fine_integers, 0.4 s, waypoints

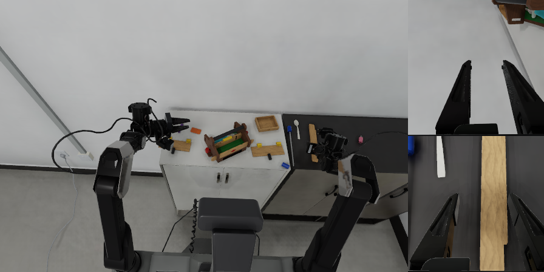R 492 -441 37, 79 -9 -61, -13 -99 -2, 52. L 455 135 212, 32 -93 -18, -9 17 -98, 32. Camera -84 50 927, 56 2 -83, 3 -100 0
49164,-44056,3676,27706,-1947,13738,5206,45527,13499,21245,-4055,22462,-18725,3237

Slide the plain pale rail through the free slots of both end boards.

49789,-45608,4563,27278,-2242,14168,5262,45902,13923,21657,-3013,22295,-18797,3296
